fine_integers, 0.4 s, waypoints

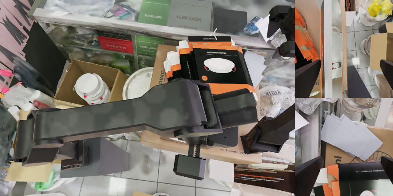R 315 -394 154, -2 0 -100, -99 11 2, 86. L 6 -63 216, -9 -31 -95, -96 27 1, 85. Camera -53 57 684, 36 -1 -93, -7 -100 -2
31496,-39375,15387,20860,-23269,-276,8595,571,-6322,21561,17270,-22859,2744,8547

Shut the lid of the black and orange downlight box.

31490,-39373,15381,20845,-23294,-276,8593,2,-6096,21140,17337,-22783,2755,8559
